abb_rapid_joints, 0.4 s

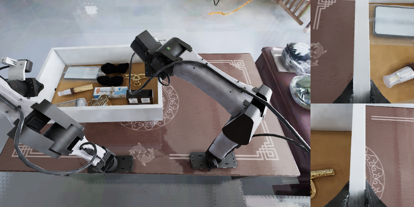R joints 47 94 99 -66 29 40, 322 -6 268, 64 -2 -77, -3 -100 1, 14. L joints 58 91 96 -71 34 51, 264 474 261, 64 -3 -77, -3 -100 1, 14. Camera -119 13 746, 50 1 -87, -4 -100 -3
T_ROB_R: MoveAbsJ [46.8,94.0,98.8,-65.6,28.9,39.8], vmax, fine, tool0;
T_ROB_R: g_MoveTo 14.3;
T_ROB_L: MoveAbsJ [57.5,91.4,95.5,-71.4,33.6,51.5], vmax, fine, tool0;
T_ROB_L: g_MoveTo 14.2;

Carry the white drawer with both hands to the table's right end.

T_ROB_R: MoveAbsJ [27.2,74.4,84.0,-48.9,20.1,20.9], vmax, fine, tool0;
T_ROB_R: g_MoveTo 0.0;
T_ROB_L: MoveAbsJ [39.6,67.3,80.9,-54.8,29.9,31.9], vmax, fine, tool0;
T_ROB_L: g_MoveTo 0.0;
